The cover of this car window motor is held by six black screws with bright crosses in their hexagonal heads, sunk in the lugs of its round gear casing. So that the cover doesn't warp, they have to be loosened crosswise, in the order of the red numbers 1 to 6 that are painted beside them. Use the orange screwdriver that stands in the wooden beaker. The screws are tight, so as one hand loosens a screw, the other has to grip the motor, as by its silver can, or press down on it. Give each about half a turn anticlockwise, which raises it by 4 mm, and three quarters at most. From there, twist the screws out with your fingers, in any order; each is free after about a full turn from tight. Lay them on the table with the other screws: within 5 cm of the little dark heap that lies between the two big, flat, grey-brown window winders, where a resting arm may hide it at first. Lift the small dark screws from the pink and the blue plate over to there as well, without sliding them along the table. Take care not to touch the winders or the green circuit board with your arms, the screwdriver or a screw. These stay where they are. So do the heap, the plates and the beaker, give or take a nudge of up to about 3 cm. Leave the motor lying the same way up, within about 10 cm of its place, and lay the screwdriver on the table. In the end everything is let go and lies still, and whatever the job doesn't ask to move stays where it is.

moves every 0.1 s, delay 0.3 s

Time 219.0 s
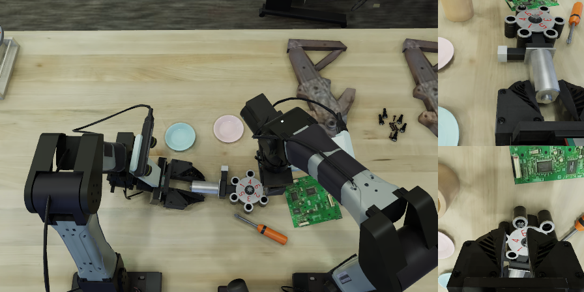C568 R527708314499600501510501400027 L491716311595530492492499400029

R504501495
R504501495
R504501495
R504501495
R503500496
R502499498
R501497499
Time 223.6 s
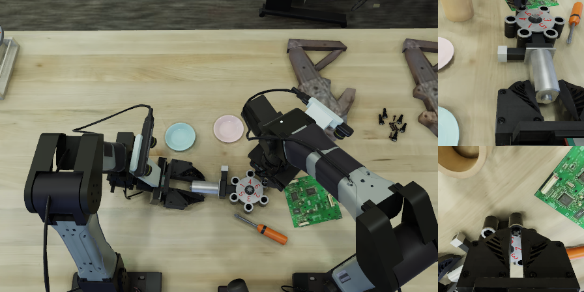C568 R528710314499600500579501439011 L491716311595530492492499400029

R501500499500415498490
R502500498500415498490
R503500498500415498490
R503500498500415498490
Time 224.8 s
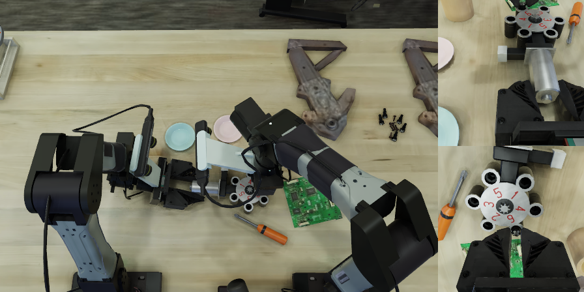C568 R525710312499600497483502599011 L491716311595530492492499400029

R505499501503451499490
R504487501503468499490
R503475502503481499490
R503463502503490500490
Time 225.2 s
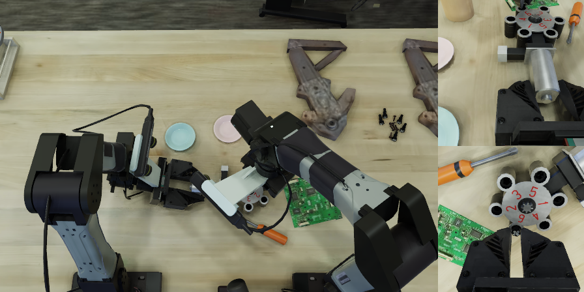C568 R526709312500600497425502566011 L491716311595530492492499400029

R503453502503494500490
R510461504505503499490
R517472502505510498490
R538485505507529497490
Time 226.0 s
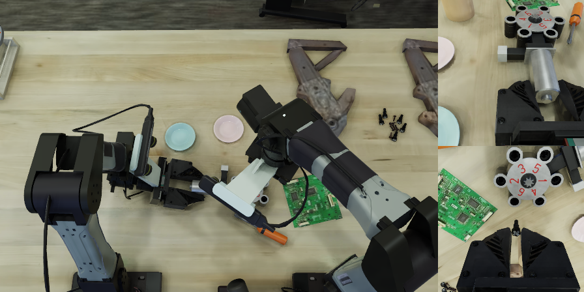C568 R531698316502600504421499561011 L491716311595530493493499400029

R569493534527575507490
R568493537530575511490
R567492540532574514490
R567491541535572518490
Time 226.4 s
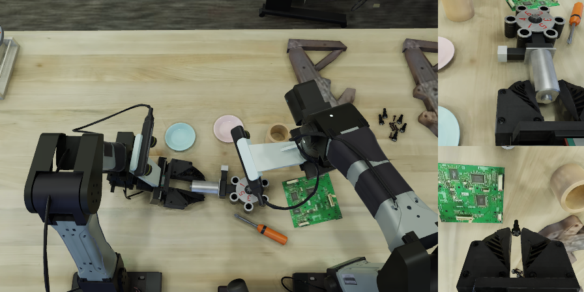C568 R553698323509598516477486596011 L491716311595530493493499400029

R567488543538571520490
R566488544540569524490
R565487547543567526490
R559497546544563530490
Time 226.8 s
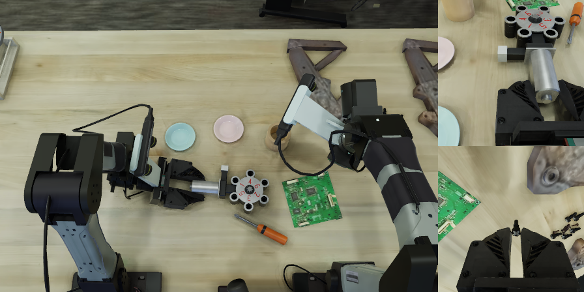C568 R577700332517594530551466579011 L491716311595530493492499400029

R553507546545560531490
R539518540541550530490
R528519537538541526490
R517508534532528518490
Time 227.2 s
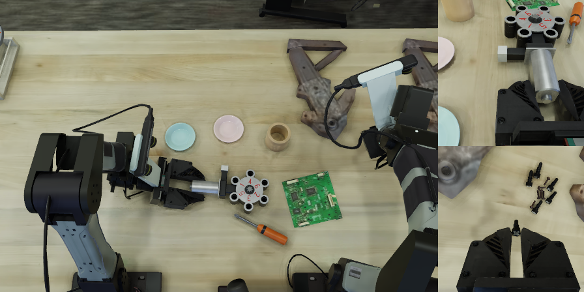C568 R599701340525585546593466512011 L491716311595530493492499400029

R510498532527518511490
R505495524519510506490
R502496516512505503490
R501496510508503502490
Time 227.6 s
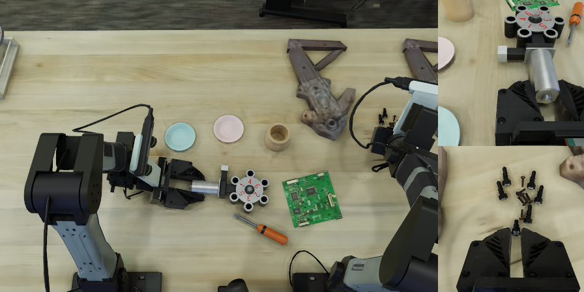C568 R608712345527578556594491467011 L491716311595530493492499400029

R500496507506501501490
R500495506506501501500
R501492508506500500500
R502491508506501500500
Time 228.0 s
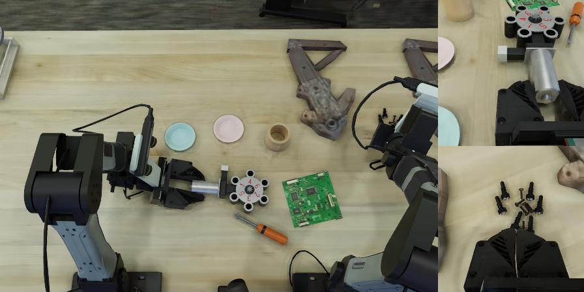C568 R608713348528575560592497461000 L491716311595530493492499400029

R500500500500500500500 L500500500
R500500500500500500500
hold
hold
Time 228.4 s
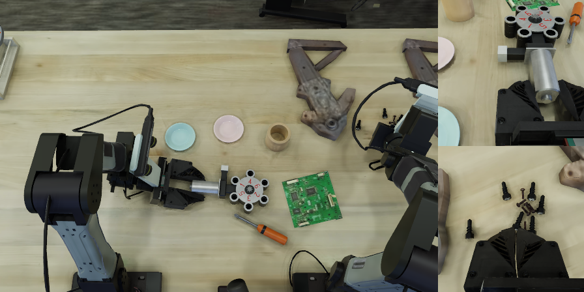C568 R608713349527574562592499461000 L491716311595530493492499400029

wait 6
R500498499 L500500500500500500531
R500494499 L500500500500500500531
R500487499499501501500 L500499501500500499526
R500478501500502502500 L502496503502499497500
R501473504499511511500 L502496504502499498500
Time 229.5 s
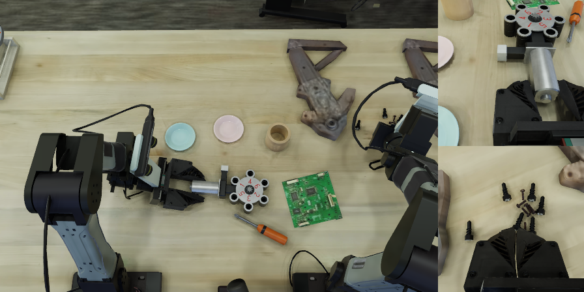C568 R608713349527574562592499460000 L490716310595531492492498400045

R502469507498521519500 L502497504502499498500
R497476507494536530540 L501493503502500498500
R490490502488548540540 L501490502502500498500
R479508495480559544533 L499479502
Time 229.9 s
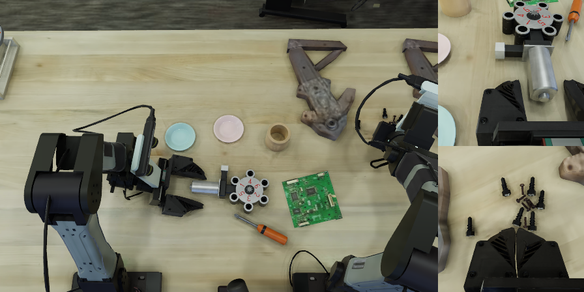C568 R608711348525578558590503456000 L490717310594532492492497400058

R470515488475565545509 L497470503502500498500
R463513486473568539505 L495459505503500498500
R463509483471569533500 L494455504503500498500
R465506480472560525500 L492458502
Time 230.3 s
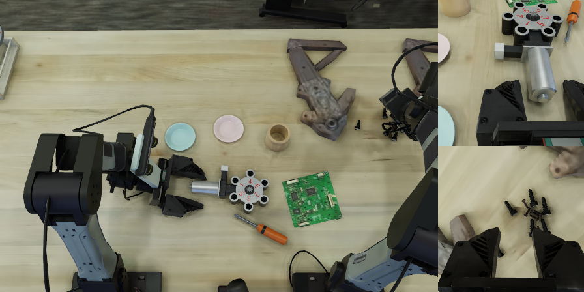C568 R608704356518588543558526422044 L490715310594531491492496400058

R466505479474551518500 L493463499
R470506477479535512500 L494471498
R474507479484523507500 L496477498
R482509481488513504500 L497483500
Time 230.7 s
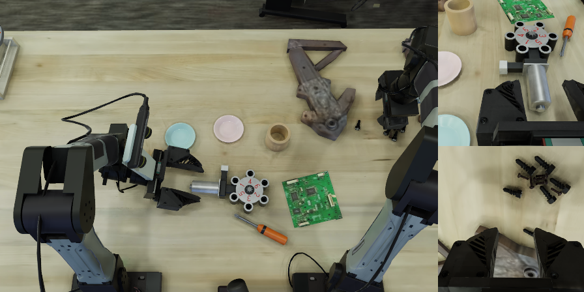C568 R600707360505599516496516401047 L489705311595531492491499400058

R489510485491507502500 L497487501
R494509488493504501500 L498490503
R495509489494502501500 L498490503503499499500
R495507489494501501500 L498491504503499499500
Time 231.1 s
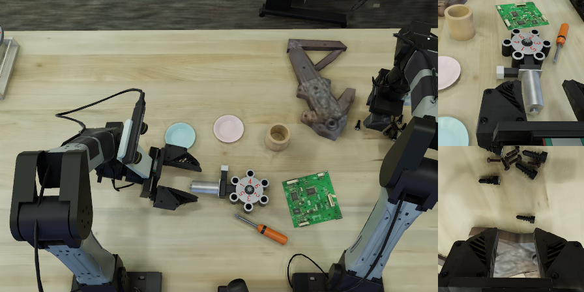C568 R594709358500600505473504404047 L488700310595531490491496400058

R495507489495500501500 L498491504503499499500
R495506490495500501500 L499492504503499499500
R495505490495500500500 L500494503
R496503491495500500500 L500496501
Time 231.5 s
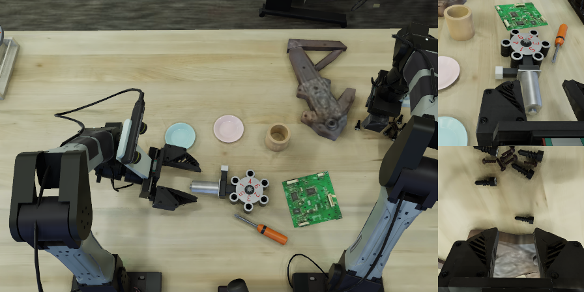C568 R594710358500600504470503405047 L488700310595531490491496400058

R496503490495500500500 L500498501
R496503491495500500500
R497503491496500500500
R499502493496500500500
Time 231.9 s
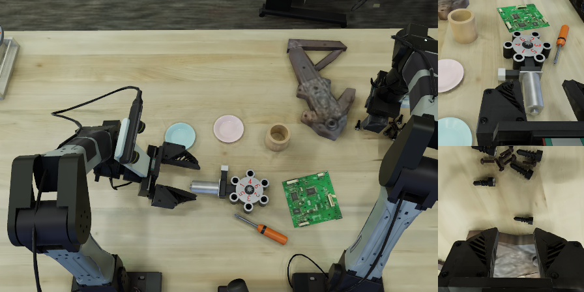C568 R593711357499600503470503405047 L487698311595531491491499400058

R501501495
R502500497
R503498500
R503497502
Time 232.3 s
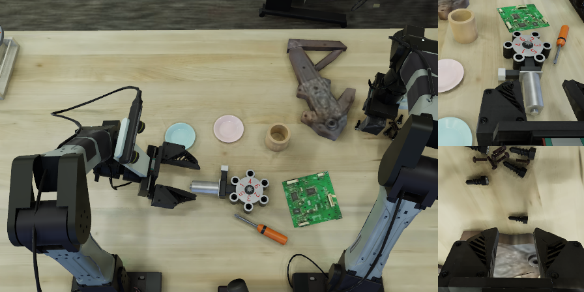C568 R592711355498600500470499405047 L487698311595531491491499400058

R502497503
R502497503
R502497503
R501498502
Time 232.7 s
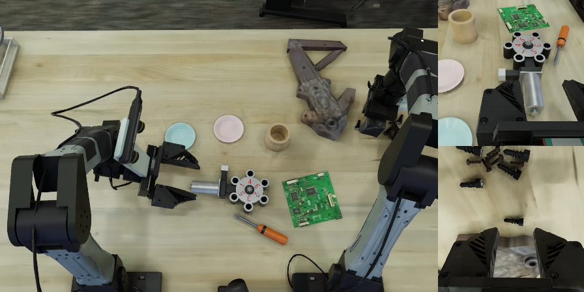C568 R592712354498600498470497405047 L487698311595530492492499400058

R501498502
hold
hold
hold
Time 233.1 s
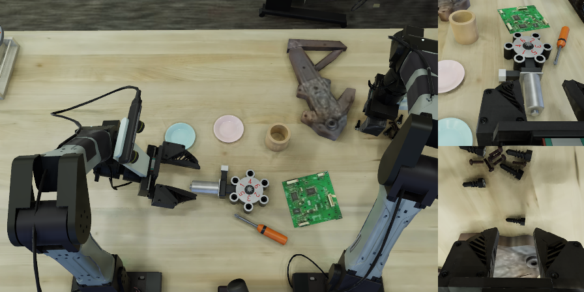C568 R592712355499600498470498405047 L487698311595530492492499400058

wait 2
R499504500501501500500
R499508500501503500500
R498512501501505500500
R497515501502507500500
R498514502502507500500
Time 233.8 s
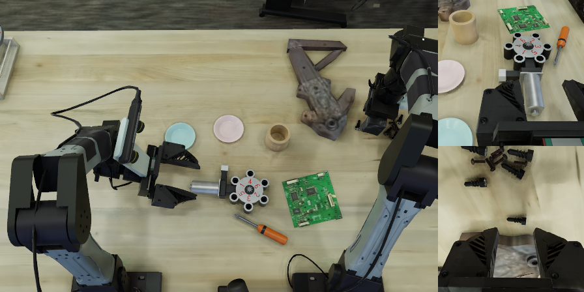C568 R592712355499600499470499405047 L487698311595530492492499400058

R498514503502505499500
R498510505503503499500
R498510504
R497509502
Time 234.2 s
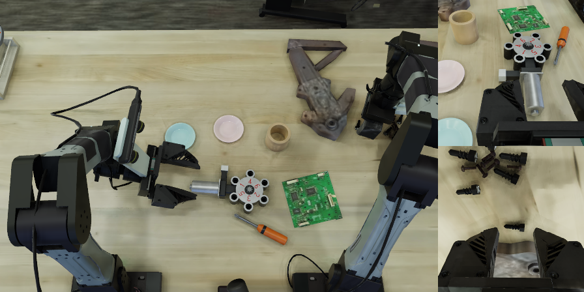C568 R592716354499600498465498406047 L487698311595530492492499400058

R497508502
R497506502
R497505501
R497505501
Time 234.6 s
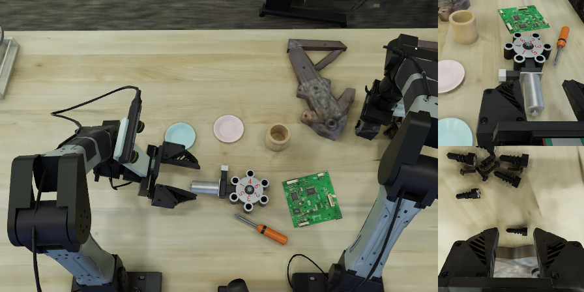C568 R592718355499600500463499407047 L487698311595530492492499400058

R497504500
R497504500
R497504499
R497503499500500500489
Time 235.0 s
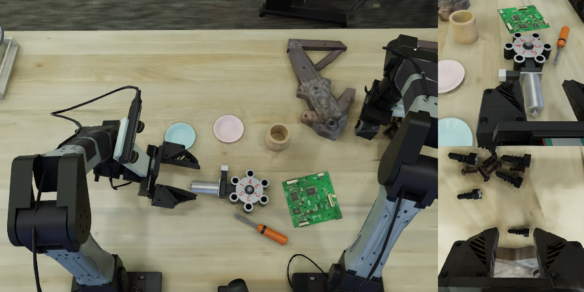C568 R593718356500600500463500407047 L487698311595530492492499400058

R497503499500500501489
R498503499500500501493
R498503500
R498503500
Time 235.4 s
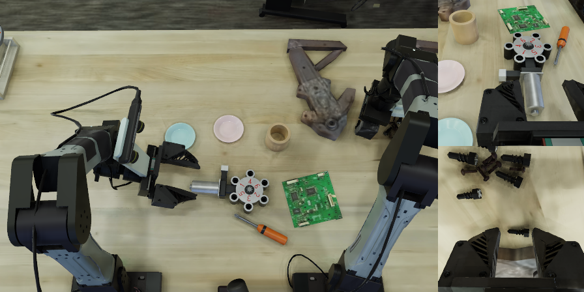C568 R592719356500600501463500407040 L487698311595530492492499400058

R499503500
R499503500
R499502500
R499502500500500501487
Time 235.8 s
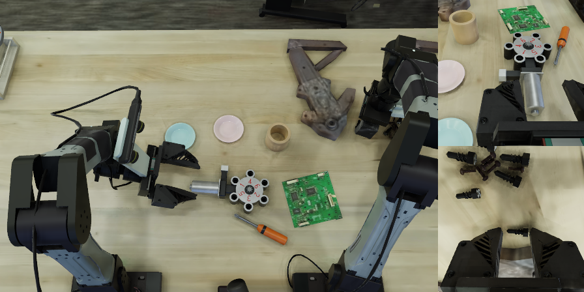C568 R592719355500600501463501407036 L487698311595530492492499400058

R498502500500500501487
R499501500500500501492
R499501500500500501493
R499501500500500501494
R499501500500500501494
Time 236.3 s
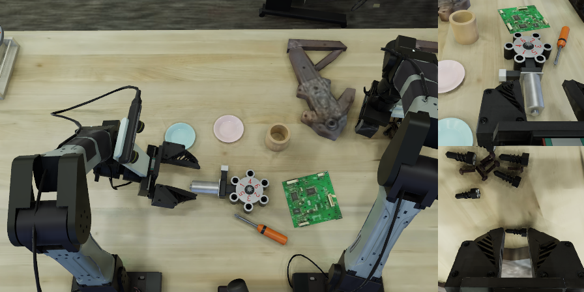C568 R592719355500600501463500407030 L487698311595530492492499400058

R499497500500500501504
R498494499
R499491500
R499488501
R499488501
R499488501
R499488501
R499488501
R500489501
R500492501
R500495500
R501496501
R501496502
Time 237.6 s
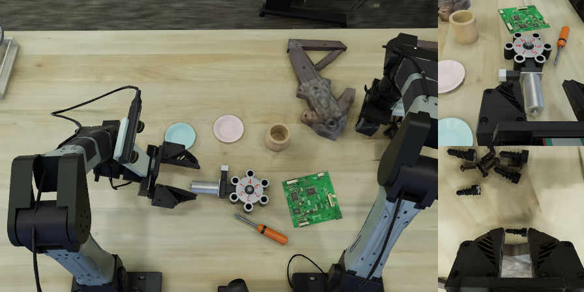C568 R592717355499600500463500407030 L487698311595530492492499400058

R501496502
R501498501
R501498501
R501498501
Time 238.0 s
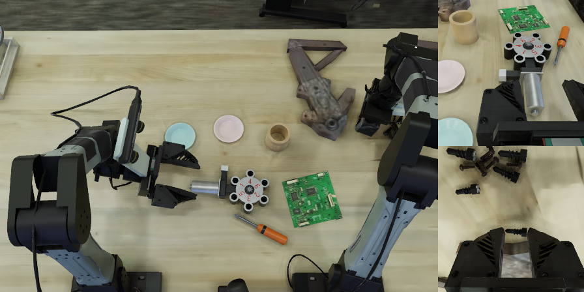C568 R592716355499600500463499407030 L487698311595530492492499400058

R501498501
R501498501
R501498501
R501498501
R501498501
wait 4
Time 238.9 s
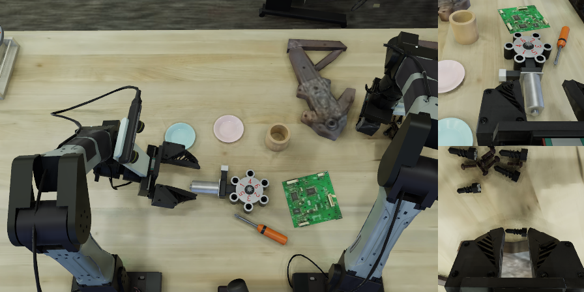C568 R592716355499600501463500407030 L487698311595530492492499400058

R504500500
R507499499
R516498498500501499500
R525498496499502499500
R533498495499503499500
R535500493498503500500
R528506491497501500500
R520513490495500501500
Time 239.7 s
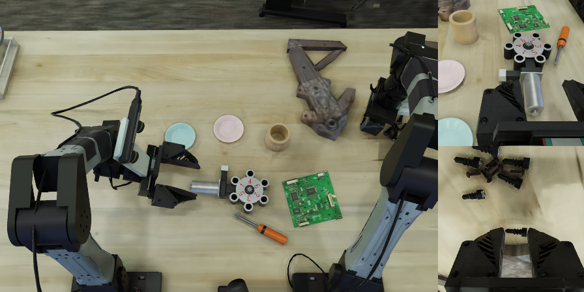C568 R596714356499600502461502408030 L487698311595530492492499400058

R510519491494499501500
R505522493494499501500
R501524494495498502500
R501525495495499501500
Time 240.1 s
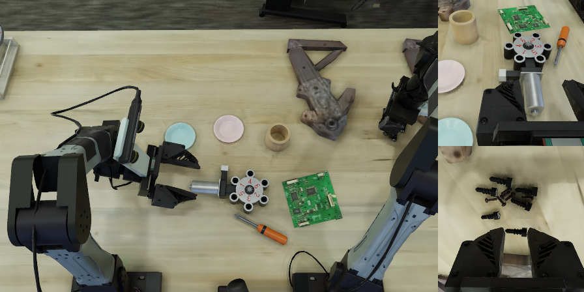C568 R606712355501600505457505410030 L487698311595530492492499400058

R500525495495499501500
R500525494494499502500
R499524493494499502508
R499523493494499502500
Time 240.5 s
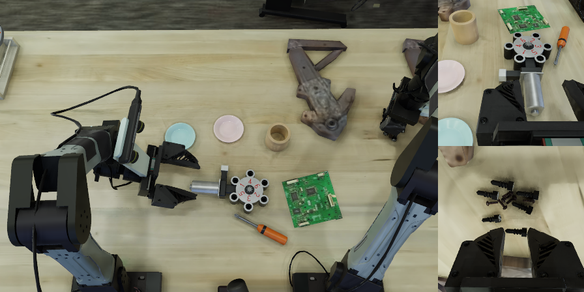C568 R606713355501600505458505410030 L487698311595530492492499400058

R499521493495499501500
R500521493495499501500
R499521493495499502500
R500517495495499501500
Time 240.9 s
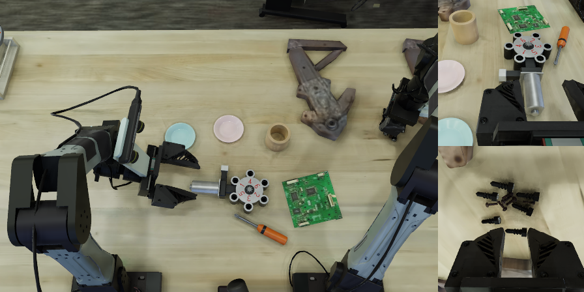C568 R606713355501600505458505409030 L487698311595530492492499400058

R500512496496500501500
R501505497498500500514
R501500499499500500507
hold
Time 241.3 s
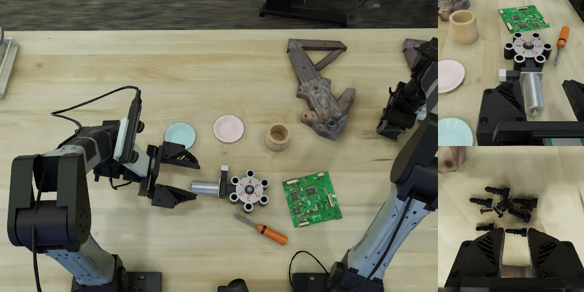C568 R606718354499600501459501409030 L487698311595530492492499400058

R503500502
R502500501
R502500501
R502500501
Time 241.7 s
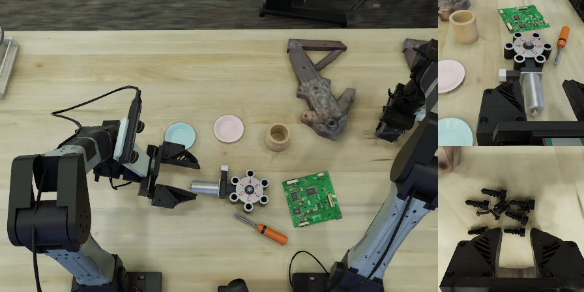C568 R605719353499600500459499409038 L487698311595530492492499400058

hold
hold
R500499499
R500498499
R500493499
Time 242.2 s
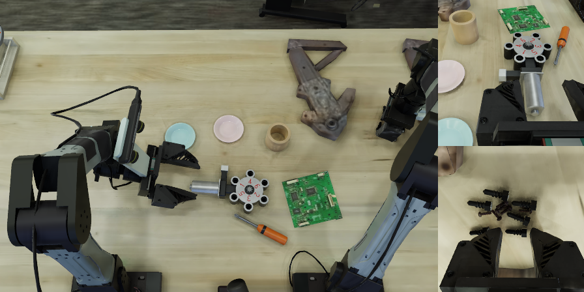C568 R606719353499600500459500409037 L487698311595530492492499400058

R500487499
R501484501500499500500
R500483503500497500500
R503488511500490500507
R505494518499483500507
R506497522498479501500
